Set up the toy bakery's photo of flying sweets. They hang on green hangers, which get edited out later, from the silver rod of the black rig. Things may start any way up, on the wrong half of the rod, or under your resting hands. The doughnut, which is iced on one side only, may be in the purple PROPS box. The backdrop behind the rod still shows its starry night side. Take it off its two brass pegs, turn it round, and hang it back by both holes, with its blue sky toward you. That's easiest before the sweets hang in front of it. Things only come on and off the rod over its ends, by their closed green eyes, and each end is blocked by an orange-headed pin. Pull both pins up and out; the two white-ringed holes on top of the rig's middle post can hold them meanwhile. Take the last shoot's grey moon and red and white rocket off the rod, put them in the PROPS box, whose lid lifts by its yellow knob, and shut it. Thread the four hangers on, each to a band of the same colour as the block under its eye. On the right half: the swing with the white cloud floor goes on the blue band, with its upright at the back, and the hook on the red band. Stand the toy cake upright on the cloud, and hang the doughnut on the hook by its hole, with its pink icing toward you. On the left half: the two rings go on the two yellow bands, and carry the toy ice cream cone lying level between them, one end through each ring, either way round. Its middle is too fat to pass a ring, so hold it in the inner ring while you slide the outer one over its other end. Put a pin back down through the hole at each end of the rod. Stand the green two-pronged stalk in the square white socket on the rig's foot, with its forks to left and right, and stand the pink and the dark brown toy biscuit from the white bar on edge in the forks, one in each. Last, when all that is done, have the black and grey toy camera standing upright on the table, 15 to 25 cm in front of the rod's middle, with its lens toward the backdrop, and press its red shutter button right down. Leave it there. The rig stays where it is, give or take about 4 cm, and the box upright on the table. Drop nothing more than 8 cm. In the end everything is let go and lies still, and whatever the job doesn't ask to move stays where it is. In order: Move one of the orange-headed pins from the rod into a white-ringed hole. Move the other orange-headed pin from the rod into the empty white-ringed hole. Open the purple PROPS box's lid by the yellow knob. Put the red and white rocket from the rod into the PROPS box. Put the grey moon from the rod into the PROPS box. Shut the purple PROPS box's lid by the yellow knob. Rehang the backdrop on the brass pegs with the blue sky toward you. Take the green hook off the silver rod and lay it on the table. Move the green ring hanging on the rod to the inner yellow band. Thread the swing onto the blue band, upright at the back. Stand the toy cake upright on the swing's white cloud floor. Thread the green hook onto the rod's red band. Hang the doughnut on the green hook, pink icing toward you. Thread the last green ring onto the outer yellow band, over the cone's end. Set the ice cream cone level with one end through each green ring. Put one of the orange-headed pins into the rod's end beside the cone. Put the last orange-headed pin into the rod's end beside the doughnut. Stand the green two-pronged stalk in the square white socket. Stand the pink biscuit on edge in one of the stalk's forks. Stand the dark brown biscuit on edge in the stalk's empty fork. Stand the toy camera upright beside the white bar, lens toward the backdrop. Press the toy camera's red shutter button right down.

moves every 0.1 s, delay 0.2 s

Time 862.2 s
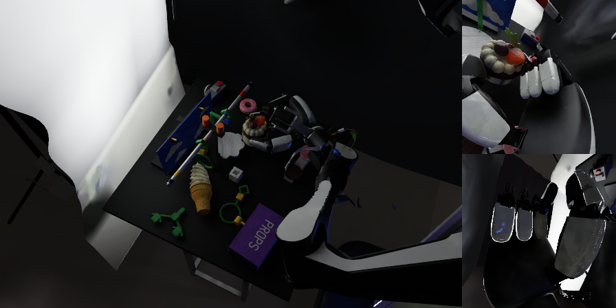C558 R534653461467587464575501434018 L515691383414551502503501600059

L501498501
L501498501
L501499501
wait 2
L498499500
L496499500
L492498499500500501490
L488497498
L486496497501499501490
L484496497
